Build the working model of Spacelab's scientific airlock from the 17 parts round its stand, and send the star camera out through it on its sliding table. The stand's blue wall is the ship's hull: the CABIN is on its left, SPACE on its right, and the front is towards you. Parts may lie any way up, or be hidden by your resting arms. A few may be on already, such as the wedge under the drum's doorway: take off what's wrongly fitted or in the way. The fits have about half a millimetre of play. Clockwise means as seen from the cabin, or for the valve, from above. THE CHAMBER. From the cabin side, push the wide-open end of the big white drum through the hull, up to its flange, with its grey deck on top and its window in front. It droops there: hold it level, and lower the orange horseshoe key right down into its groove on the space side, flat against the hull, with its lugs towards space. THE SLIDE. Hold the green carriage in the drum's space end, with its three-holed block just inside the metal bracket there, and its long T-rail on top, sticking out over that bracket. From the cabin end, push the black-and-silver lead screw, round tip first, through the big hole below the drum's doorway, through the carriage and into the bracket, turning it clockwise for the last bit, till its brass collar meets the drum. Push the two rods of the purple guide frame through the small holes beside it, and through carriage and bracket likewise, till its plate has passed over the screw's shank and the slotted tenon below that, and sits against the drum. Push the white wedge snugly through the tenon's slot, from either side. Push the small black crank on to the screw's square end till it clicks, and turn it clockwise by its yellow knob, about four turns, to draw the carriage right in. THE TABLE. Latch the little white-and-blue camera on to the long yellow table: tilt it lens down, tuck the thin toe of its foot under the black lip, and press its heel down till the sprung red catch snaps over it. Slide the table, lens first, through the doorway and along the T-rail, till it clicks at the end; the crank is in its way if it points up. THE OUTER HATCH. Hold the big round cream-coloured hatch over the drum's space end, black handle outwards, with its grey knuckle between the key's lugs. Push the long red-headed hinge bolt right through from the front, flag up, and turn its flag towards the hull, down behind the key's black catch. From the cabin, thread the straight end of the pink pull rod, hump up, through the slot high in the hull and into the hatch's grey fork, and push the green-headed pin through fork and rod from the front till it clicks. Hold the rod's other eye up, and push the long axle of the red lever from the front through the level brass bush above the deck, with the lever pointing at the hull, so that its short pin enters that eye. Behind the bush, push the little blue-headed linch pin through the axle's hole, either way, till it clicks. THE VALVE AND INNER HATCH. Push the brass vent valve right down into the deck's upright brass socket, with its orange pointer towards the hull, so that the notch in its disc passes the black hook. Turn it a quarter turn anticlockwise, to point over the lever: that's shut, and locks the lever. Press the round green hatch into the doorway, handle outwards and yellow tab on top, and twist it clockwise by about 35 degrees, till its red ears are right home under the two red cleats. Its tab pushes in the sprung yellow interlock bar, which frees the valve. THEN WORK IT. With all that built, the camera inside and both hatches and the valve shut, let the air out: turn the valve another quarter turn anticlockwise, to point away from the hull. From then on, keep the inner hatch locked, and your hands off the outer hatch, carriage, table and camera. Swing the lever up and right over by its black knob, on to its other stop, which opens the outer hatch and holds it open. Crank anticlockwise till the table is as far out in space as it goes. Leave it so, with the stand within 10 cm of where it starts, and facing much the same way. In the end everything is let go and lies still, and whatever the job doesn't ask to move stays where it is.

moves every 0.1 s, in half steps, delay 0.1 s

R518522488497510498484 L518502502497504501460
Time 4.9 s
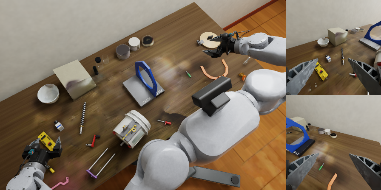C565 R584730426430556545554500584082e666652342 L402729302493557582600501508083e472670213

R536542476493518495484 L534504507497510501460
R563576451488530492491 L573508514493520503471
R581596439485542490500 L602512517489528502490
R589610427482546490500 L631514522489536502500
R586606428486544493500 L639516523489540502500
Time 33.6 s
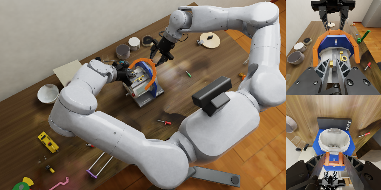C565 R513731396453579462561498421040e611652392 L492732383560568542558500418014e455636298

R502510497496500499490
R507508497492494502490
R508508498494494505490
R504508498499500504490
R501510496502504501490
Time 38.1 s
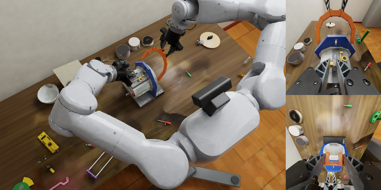C565 R526719404480597486559501420040e613638390 L492732383560568542558500418014e455636298

R481496489510498490490
R491496496
hold
hold
R497498501
R497498501
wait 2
R495498497
R492498494501500498490
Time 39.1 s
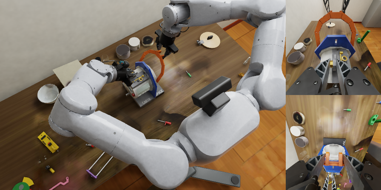C565 R524719403485598491560502420040e606634390 L492732383560568542558500418014e455636298

R488498492502500497490
R488498492502500497490
R490494493500500500490
R490492493498500503490
R489490495
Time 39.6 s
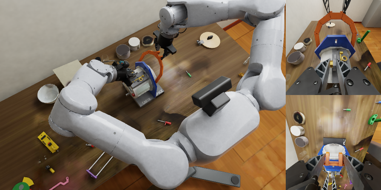C565 R522719401486599491560501420040e604633390 L492732383560568542558500418014e455636298

R489490495497500505490
R488490492495500507490
R488490492495500507490
R490490493497500505490
R490492493497500505490
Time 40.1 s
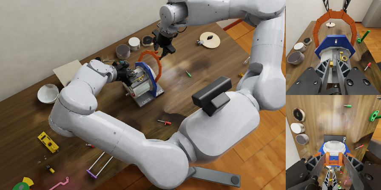C565 R520716400482598489559502420040e605634390 L492732383560568542558500418014e455636298

R490492493495500504490
R490492490495498504490
R490494490497498505490
R490494490497500505490
R490494490495500507490
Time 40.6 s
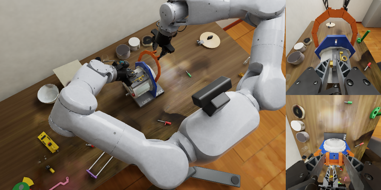C565 R518714399479597487559502419040e605634390 L492732383560568542558500418014e455636298

R490494490495498504490
R490494490495498504490
R488494489497500505490
R489496488497500505490
R491496489495500504490
